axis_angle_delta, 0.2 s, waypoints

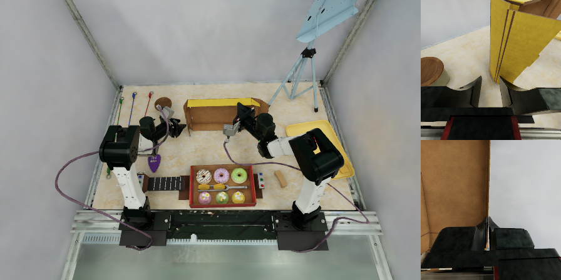R 453 -82 182, 76 64 -6, 6 2 100, 3. L 443 185 68, 70 -69 -17, -69 -72 9, 42. Camera -162 0 960, 50 4 -87, 1 -100 -4

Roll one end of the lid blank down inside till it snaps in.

right position: -0.1 0.0 -0.5; rotation: -0.49 0.78 0.39 1.3; gripper: 0.0
left position: -0.8 -0.2 1.9; rotation: -0.12 -0.74 -0.67 4.0; gripper: 4.3
